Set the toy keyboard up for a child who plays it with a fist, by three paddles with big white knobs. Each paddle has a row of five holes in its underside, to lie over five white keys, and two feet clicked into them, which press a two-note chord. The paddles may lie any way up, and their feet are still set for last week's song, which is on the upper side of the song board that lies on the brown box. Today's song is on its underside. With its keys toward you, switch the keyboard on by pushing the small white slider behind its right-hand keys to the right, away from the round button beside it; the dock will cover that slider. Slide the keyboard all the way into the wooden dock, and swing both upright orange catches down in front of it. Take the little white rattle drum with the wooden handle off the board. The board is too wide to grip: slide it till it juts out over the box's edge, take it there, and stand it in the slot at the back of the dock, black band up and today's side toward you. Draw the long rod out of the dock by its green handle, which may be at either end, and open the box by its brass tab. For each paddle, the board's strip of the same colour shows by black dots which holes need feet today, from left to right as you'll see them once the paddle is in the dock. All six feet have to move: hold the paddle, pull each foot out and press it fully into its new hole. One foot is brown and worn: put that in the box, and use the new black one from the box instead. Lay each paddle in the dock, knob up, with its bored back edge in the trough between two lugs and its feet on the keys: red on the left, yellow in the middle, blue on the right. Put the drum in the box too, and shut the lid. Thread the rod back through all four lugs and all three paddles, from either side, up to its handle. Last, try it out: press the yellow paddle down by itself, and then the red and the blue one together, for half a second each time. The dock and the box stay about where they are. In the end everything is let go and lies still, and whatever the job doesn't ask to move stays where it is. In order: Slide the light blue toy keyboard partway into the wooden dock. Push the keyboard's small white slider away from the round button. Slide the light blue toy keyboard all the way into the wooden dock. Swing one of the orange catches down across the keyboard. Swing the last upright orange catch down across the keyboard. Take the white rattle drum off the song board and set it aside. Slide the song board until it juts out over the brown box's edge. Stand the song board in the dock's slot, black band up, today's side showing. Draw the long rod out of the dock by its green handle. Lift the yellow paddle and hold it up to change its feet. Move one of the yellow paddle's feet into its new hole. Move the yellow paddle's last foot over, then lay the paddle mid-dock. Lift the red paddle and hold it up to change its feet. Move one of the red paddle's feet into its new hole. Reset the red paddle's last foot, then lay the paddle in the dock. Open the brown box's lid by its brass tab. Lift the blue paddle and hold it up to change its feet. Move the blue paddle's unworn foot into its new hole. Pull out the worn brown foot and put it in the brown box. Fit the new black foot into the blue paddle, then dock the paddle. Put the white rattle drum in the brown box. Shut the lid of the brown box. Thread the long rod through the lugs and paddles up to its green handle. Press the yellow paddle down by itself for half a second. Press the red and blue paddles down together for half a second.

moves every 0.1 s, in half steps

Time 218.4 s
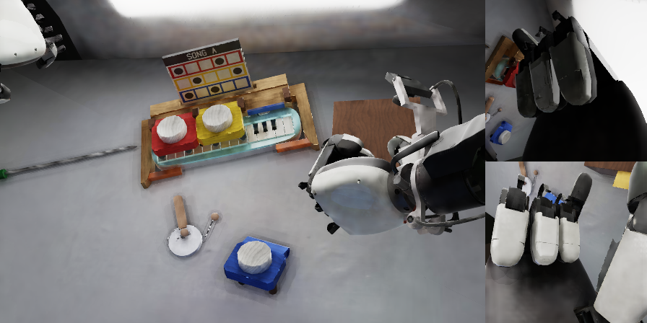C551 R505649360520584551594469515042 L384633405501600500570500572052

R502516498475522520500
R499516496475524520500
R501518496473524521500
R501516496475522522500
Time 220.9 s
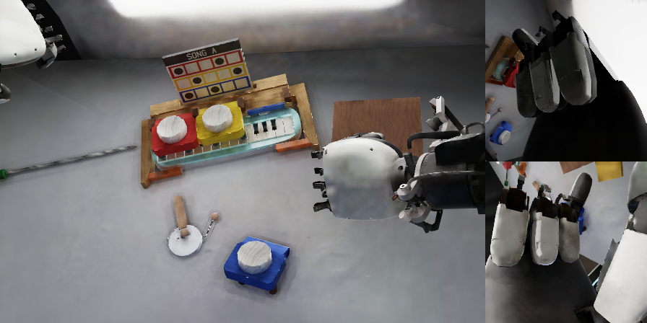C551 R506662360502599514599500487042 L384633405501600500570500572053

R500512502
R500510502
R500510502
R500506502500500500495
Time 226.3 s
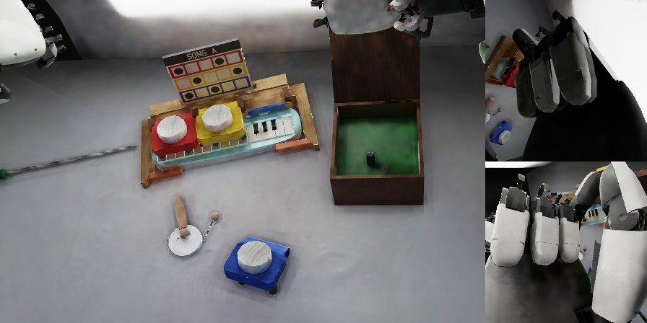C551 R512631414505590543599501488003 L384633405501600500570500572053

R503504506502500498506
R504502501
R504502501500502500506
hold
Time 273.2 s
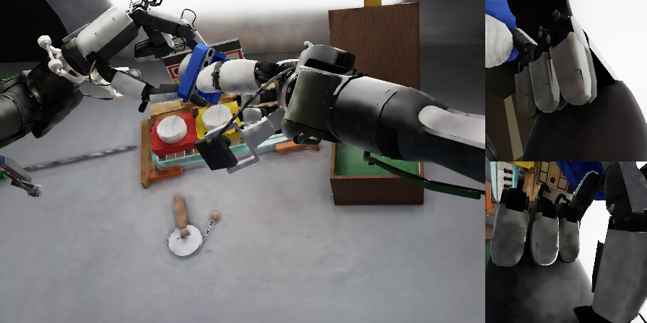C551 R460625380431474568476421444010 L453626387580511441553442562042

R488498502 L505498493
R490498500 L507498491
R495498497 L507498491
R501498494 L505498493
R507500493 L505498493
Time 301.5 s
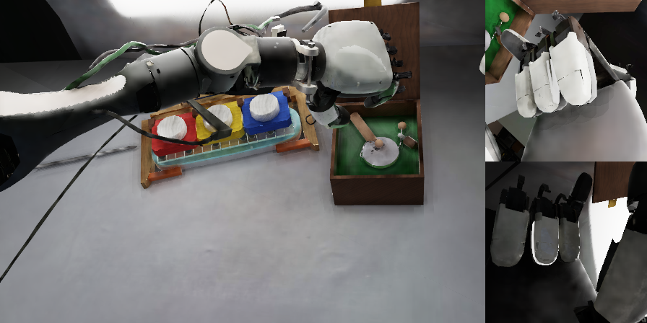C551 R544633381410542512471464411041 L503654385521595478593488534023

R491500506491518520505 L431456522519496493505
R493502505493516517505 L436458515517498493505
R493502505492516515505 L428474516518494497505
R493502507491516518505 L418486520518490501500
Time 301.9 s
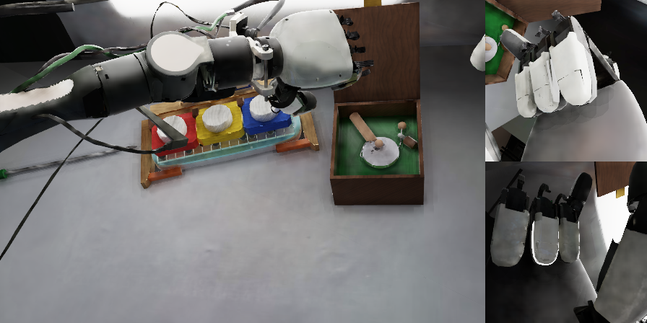C551 R543632382407530522466456417042 L492647388524597492593480532023

R493502505491514518505 L416494518517490505500
R493502505491516518505 L415500514515490508500
R493502507492516515505 L413498515517488507500
R491502506492516515500 L413500511515488508500
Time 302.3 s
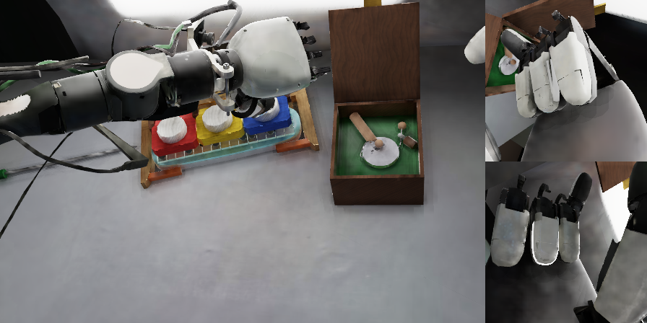C551 R542632383407521531463448423042 L479646391520598504592480535023

R492502503494510511500 L436500507511490504500
R492504503494510511500 L436500505511490506500
R491502506491514518500 L426498505516490509500
R491502506491514518500 L425502499514490512500
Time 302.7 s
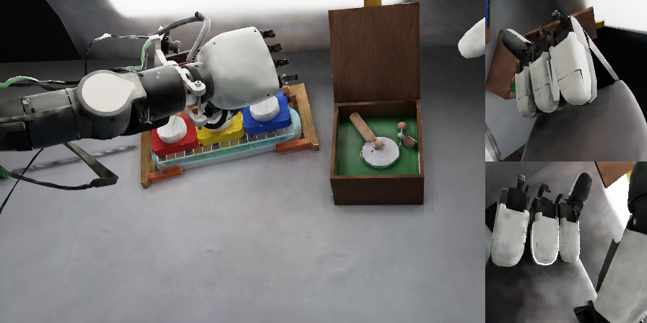C551 R540632384409513539462440429042 L467646391514598513590482539023

R491502508489518520500 L417502500508482511500
R489502508490520522500 L416500498501476508500
R490502504492514515500 L439498496499482504500
R491502506491516518500 L452498502490480500500
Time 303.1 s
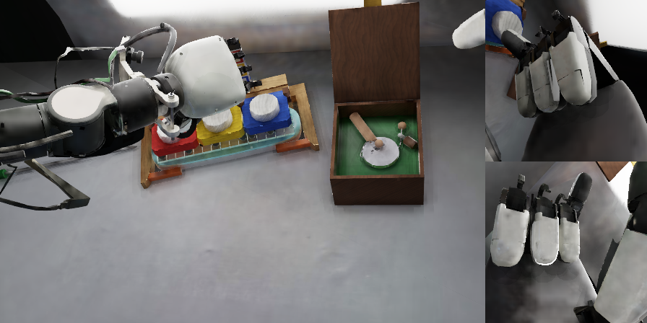C551 R539631387415501552462430439042 L452647391506598517586487550023

R489500508488522524500 L457498507481474495500
R485504507484522527500 L467498508476472490500
R483504507484522527500 L471494509476474490500
R483502509486520525500 L451498508484476501500
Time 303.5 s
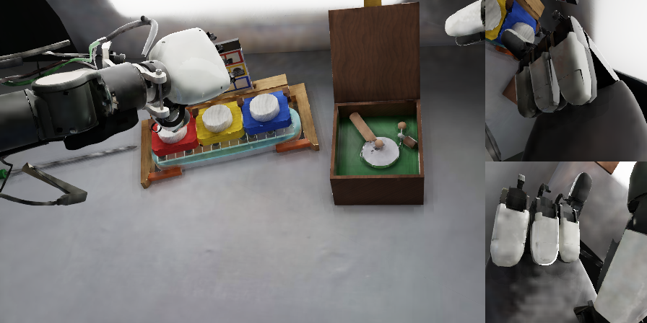C551 R537631389426491566467418453042 L446647391508600502576492564023

R485502507488516522500 L431502510492478512500
R487504504491512518500 L432504507494484515500
R487504506489516520500 L460502503497490509500
R487502508486522525500 L486498500
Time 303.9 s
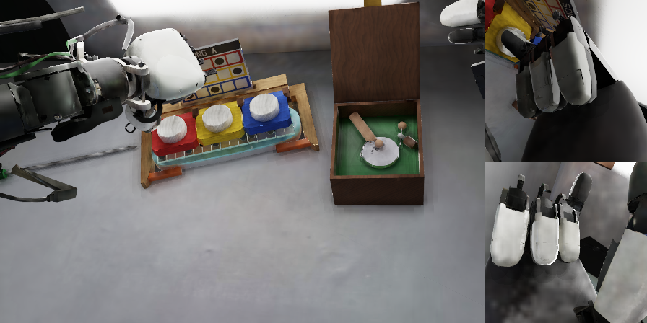C551 R535630391437485577475411463042 L436648393501600499569500572023

R483502507484522527500 L496496501
R481502505484520527500
R483502505484520527500
R483502507483522529500
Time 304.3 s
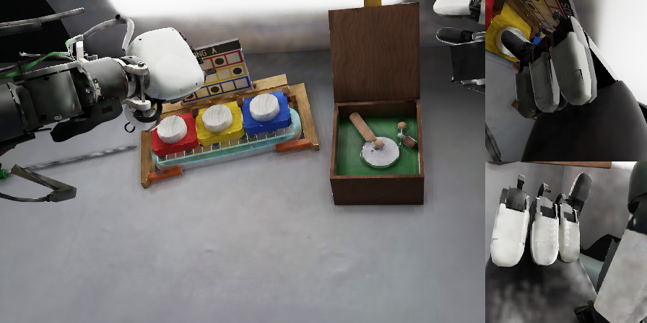C551 R532630393455483588489404476042 L436648393501600500570500572023

R483502507483520529500
R483500507484520527500
R481502507482520527500
R479502506483520529500
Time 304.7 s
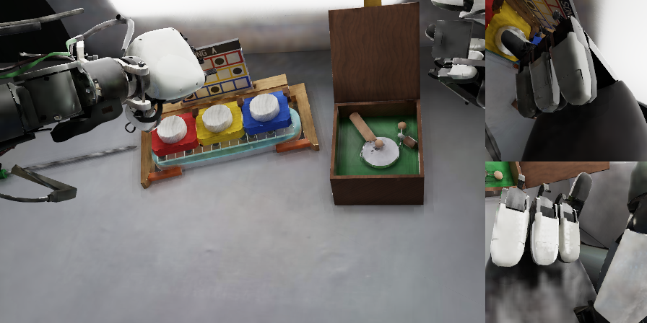C551 R530629396474486595506401487042 L436648393501600500570500572024

R483500507483520529500
R481500505482518527500
R481500507482520527500
R479498508485518529500
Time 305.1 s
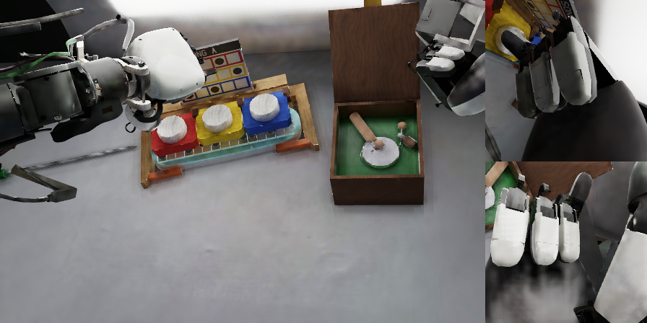C551 R528629398492494599525403496042 L436648393501600500570500572024

R479496508485518529500
R481496509483520529500
R477496508483518529500
R477496510483518531500
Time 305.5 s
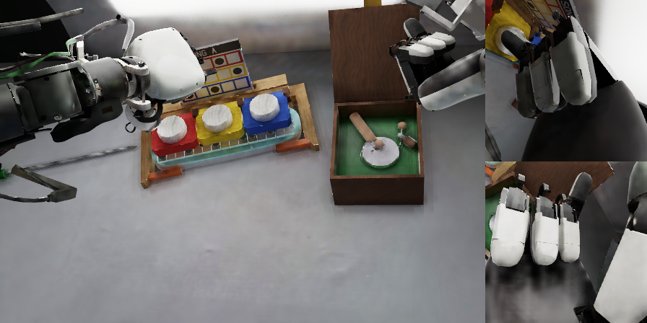C551 R526628400508506600545410502042 L436648393501600500570500572024

R477496510481516530500
R477496510481516530500
R477496510483516529500
R477496510481516530500
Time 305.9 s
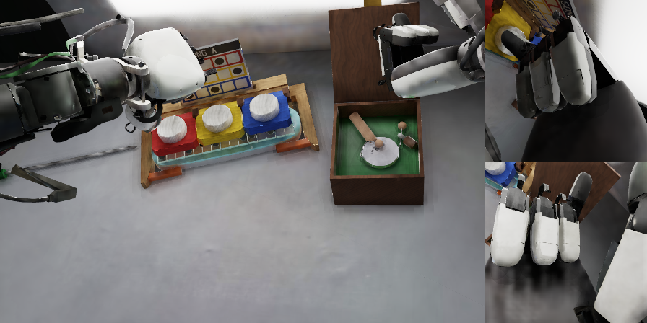C551 R524628402519522596563422506042 L436648393501600500570500572024

R475496510481516530500
R478494512483516529500
R480496512481516530500
R480496512479516530500
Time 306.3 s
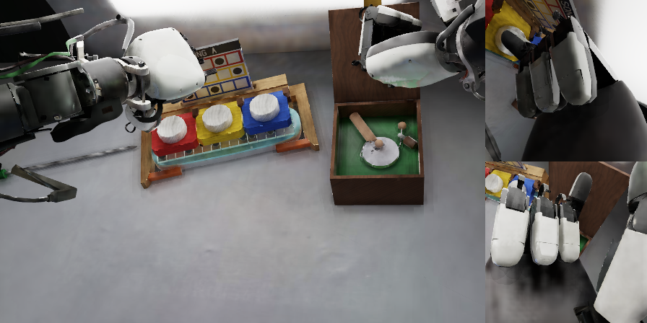C551 R521627404525541588579438506042 L436648393501600500570500572024

R478494512481516530500
R480492514481516530500
R482494513480516528500
R482494513480516528500
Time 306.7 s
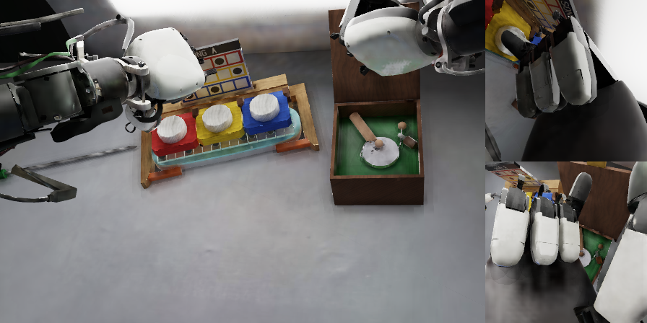C551 R519627407525558577590457503042 L436648393501600500570500572024

R482494513479514530500
R480492514479514530500
R482492515478514528500
R480492516478514528500
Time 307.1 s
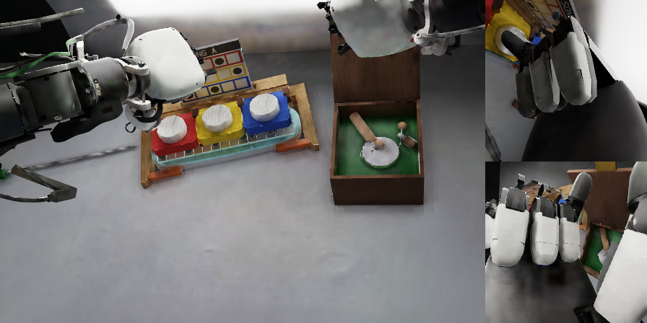C551 R516626409520575563597476498042 L436648393501600500570500572024

R486494511489508516500
R486494511491506516500
R488498510483510521500
R490496510487510518500
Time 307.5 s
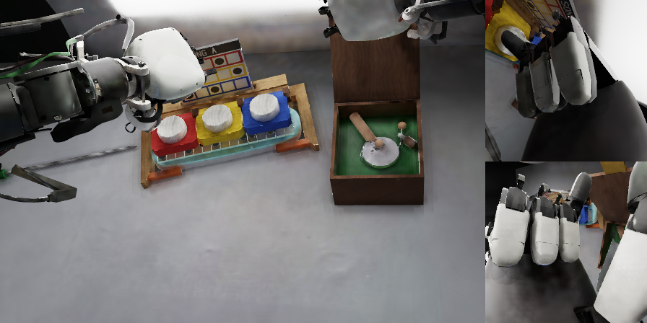C551 R515625411514583554599489492042 L436648393501600500570500572024

R488494510487508518500
R486496511481510521500
R488494510487508516500
R491496506495504507500
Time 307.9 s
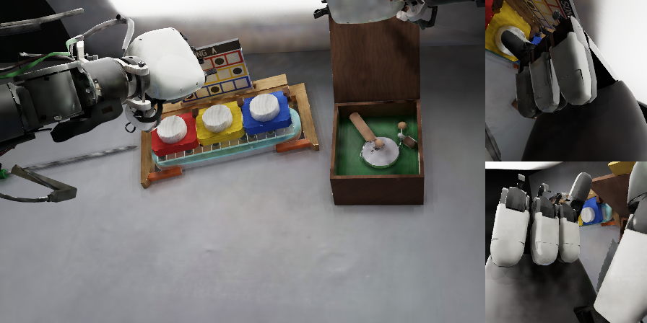C551 R513625412507589545599499487042 L436648393501600500570500572024

R494500501
hold
hold
R496498501
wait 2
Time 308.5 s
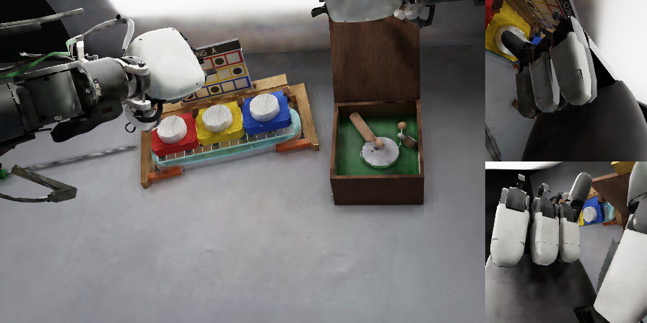C551 R513625413506589545599500486042 L436648393501600500570500572024

hold
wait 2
R501514506
R502524510
R502528510
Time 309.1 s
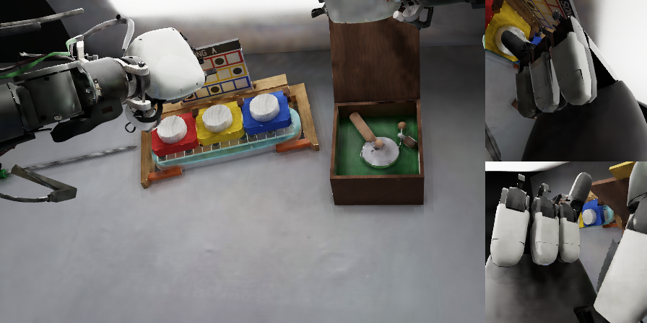C551 R513627414506589545599500486042 L436648393501600500570500572024

R501524508
R499520508
R499518508
R499518506
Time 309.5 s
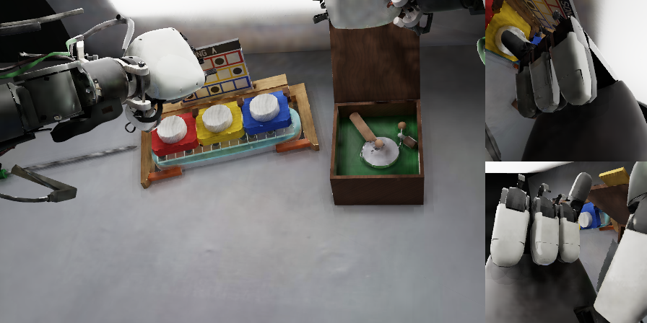C551 R513630416506589545599500486042 L436648393501600500570500572024

R499516506
R501516504
R501514504
R500510502502498500495
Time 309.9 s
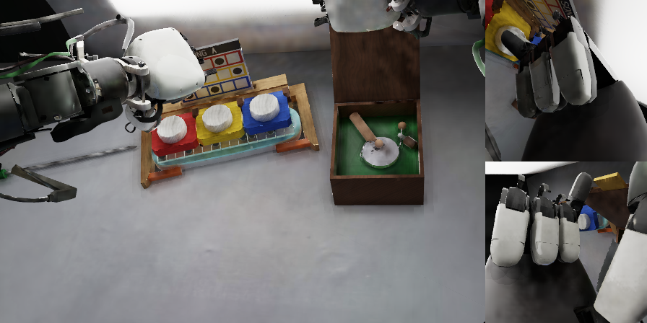C551 R513632417506589545599500486042 L436648393501600500570500572024

R500506500502498500495
R502504498500500500492
R502504498498500498492
R504504497498500498492
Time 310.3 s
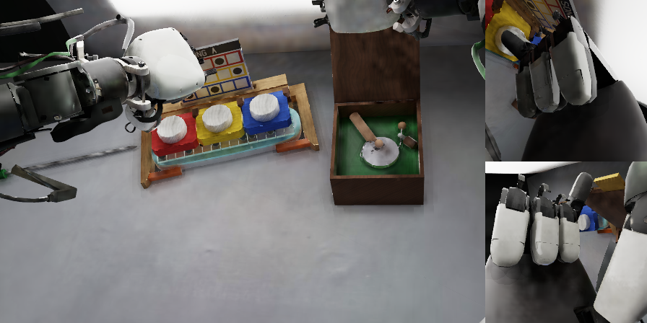C551 R513632417506589546599500487037 L436648393501600500570500572024

R502502498500500500492
R502502498500500500492
R502502500500500500492
R500502500500500500492
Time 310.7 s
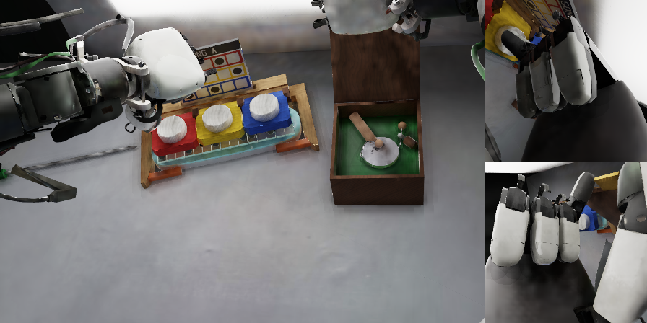C551 R512632417506589546599500487028 L436648393501600500570500572024

R500500500500500500492
R502500500500500500492
R502500500500500500492
R500500500500500500492
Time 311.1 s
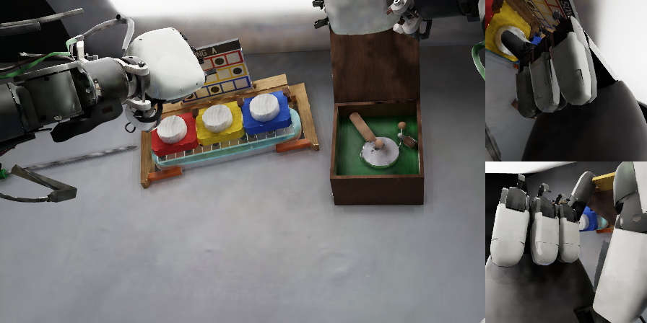C551 R513633417506589546599500487023 L436648393501600500570500572024

R500500500500500500495
R500500500500500500495
R498500500500500500506
hold
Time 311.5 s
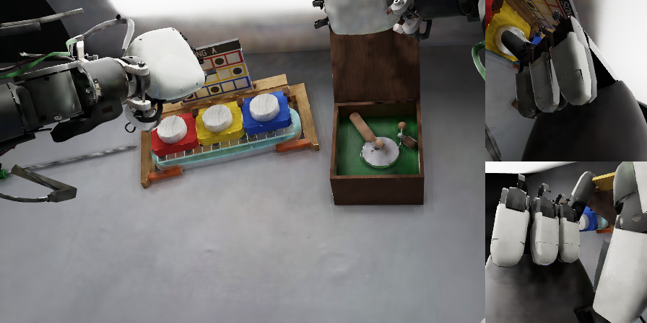C551 R513633417506589546599500487023 L436648393501600500570500572024

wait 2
R504492487498500500500
R506484475496502501500
R497478456494500501500
R494476442492498501500
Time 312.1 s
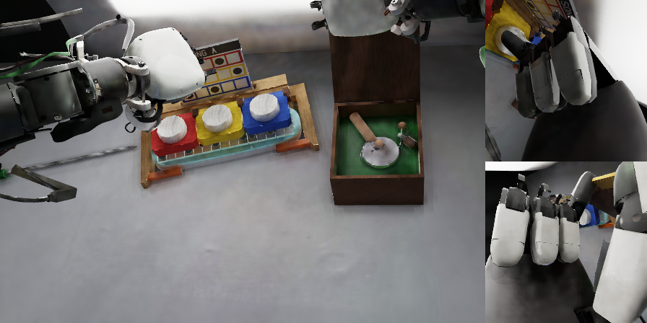C551 R512630412507590544599499486023 L436648393501600500570500572024

R494478430490498502500
R491482424490498504500
R493490420490498502500
R492498418490498502500
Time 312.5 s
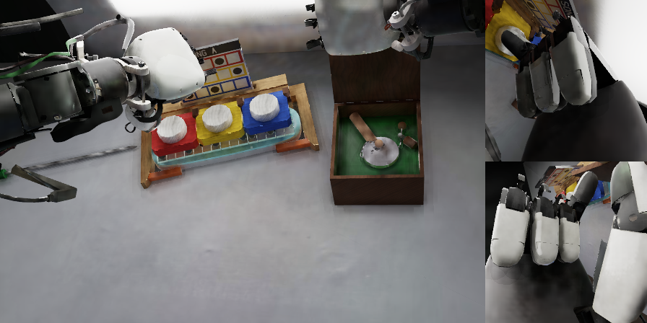C551 R510628398505593537599500487018 L436648393501600500570500572024

R493502424494500501506
R498506427492502501500
R500516427492502499506
R500500500500500500500
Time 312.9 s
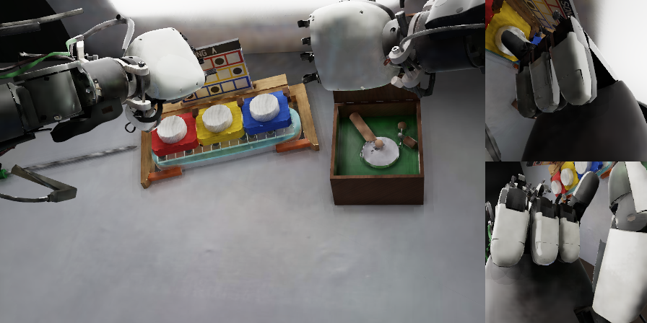C551 R508630386504595532599500488015 L436648393501600500570500572024

R500500500500500500506
R502498502
R490500490500498500506
hold
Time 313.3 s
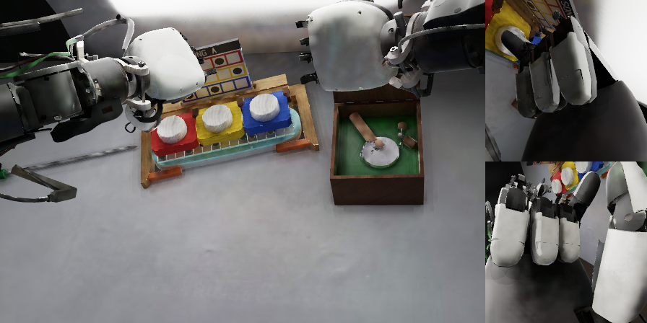C551 R507630386504595532599500487011 L436648393501600500570500572024

R504500499500500500506
hold
R502500500500500500506
R502500500
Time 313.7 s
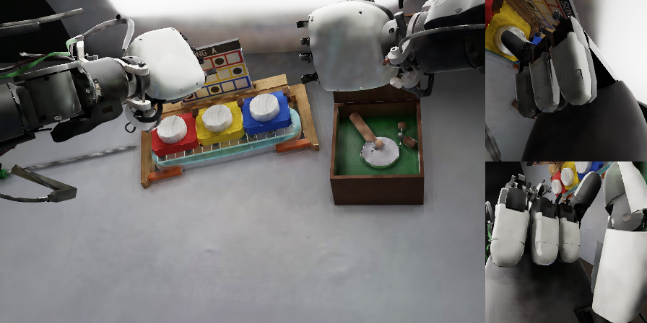C551 R508630386504595532599500487008 L436648393501600500570500572024

R502500500500500500506
hold
R500500500500500500506
hold
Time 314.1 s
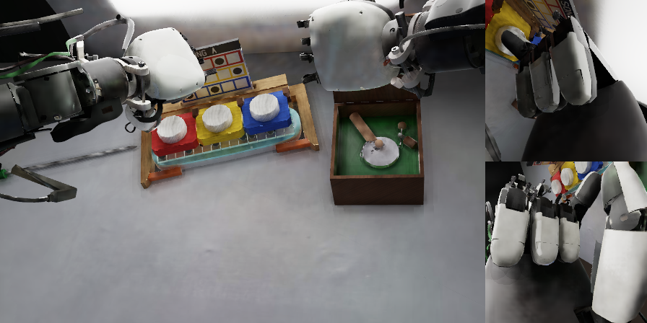C551 R508630386504595532599500487005 L436648393501600500570500572024

R500500500500500500506
hold
R500500500500500500506
hold
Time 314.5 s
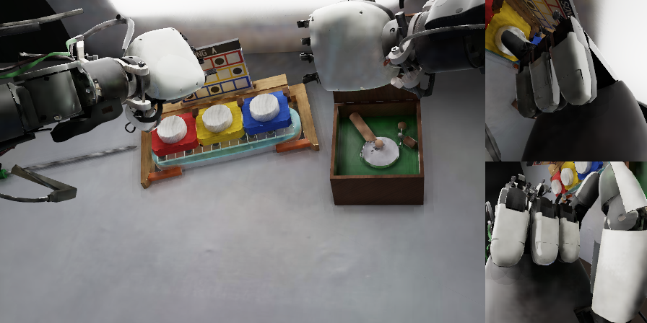C551 R508630386504595532599500487002 L436648393501600500570500572024

R500500500500500500506
hold
hold
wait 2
R506496501510494488540
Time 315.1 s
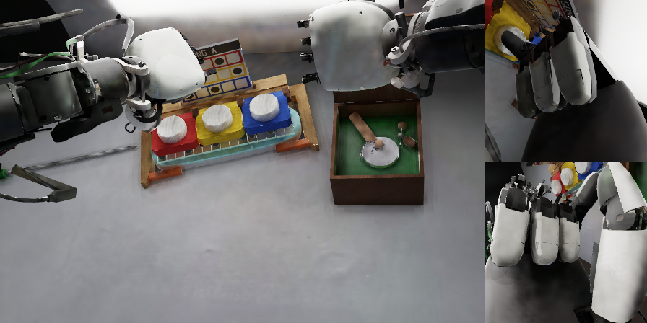C551 R508629386505594534599499488003 L436648393501600500570500572024

R514492500522488476540
R516490499526486471536
R514490498524484474524
R512490498524484474515
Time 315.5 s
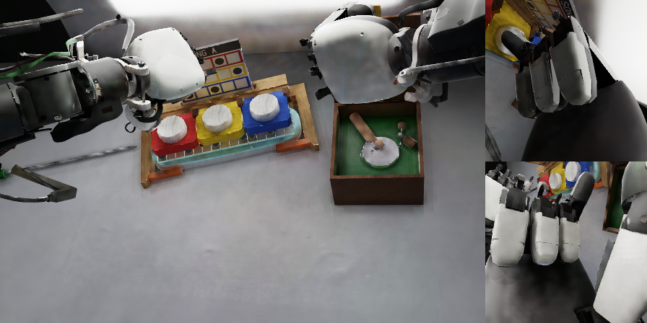C551 R510628386516586549599484496032 L436648393501600500570500572024

R512492498522484474510
R512494498522484472508
R512494498522482472506
R512494498522482472505
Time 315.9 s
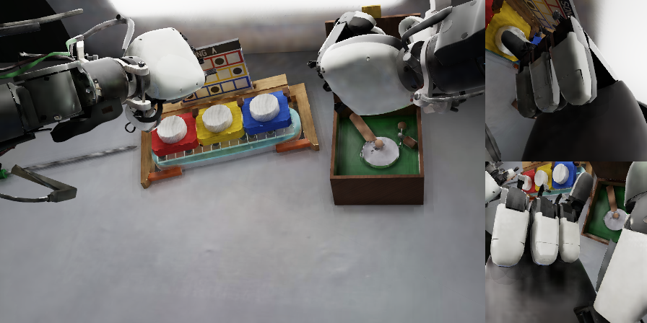C551 R513625387525570567593463504037 L436648393501600500570500572024

R512492500522484472505
R512492498522484472505
R512492498522482472505
R514494500521482470505
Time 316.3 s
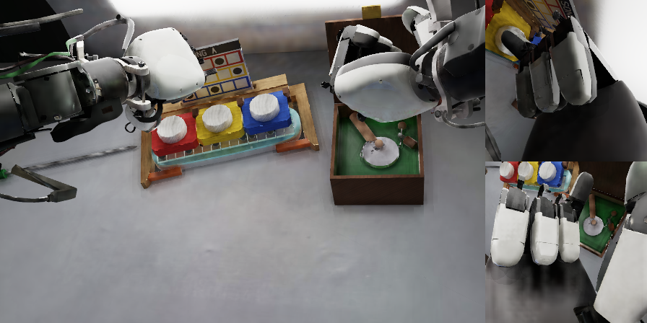C551 R515624386527553580583444509038 L436648393501600500570500572024

R516494501521482470505
R514492502522482472505
R516492501520484472505
R519492503519484470500
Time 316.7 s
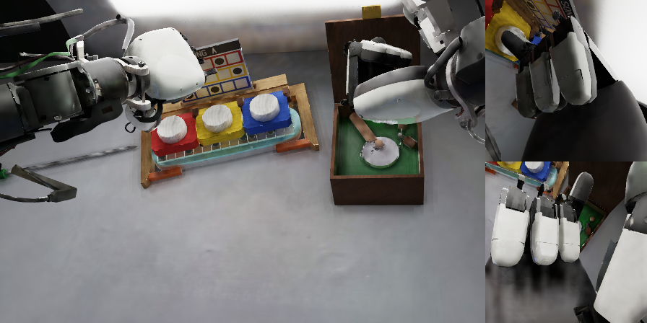C551 R516623386524535591568428510038 L436648393501600500570500572024

R517490503521484470500
R517490503522482472500
R515490504520482472500
R517492505519484470500
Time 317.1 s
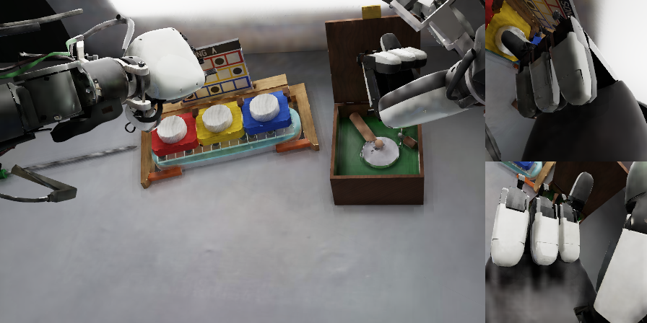C551 R518621386516517597550414507038 L436648393501600500570500572024

R515492506519482470500
R509490507520482472500
R505492507520482472500
R505492507519480470500
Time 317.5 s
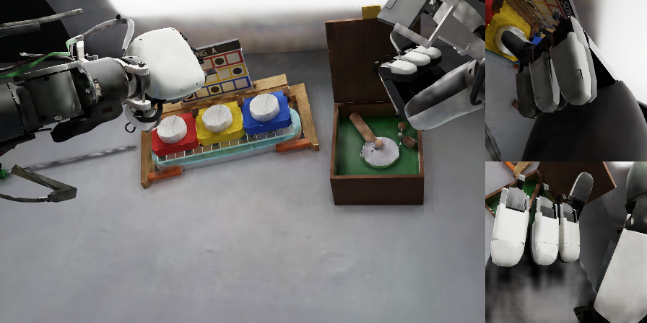C551 R520620387504502600531405501038 L436648393501600500570500572024

R508492509519480470500
R510492509520482472500
R508492509520482472500
R506492509519480470500
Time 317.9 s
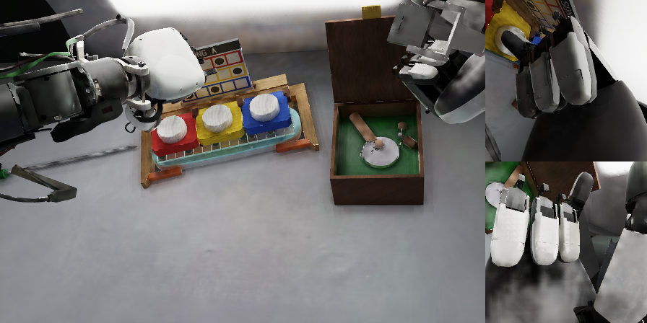C551 R522619387488489599511401491038 L436648393501600500570500572024

R506492509519480470500
R506492511519482470500
R504494511517482471500
R502494510517480471500
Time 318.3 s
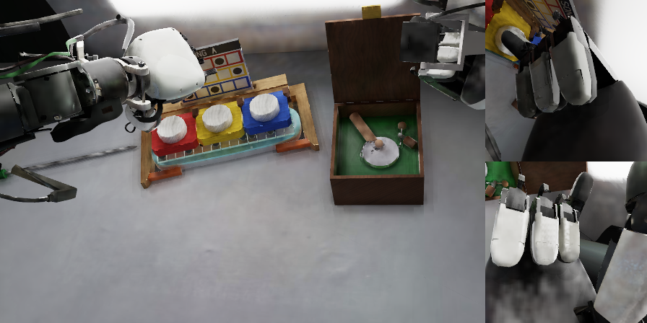C551 R524619388471482594491403479038 L436648393501600500570500572024

R502494510519480470500
R504494511517482471500
R504494511517482471500
R500494512515480469500
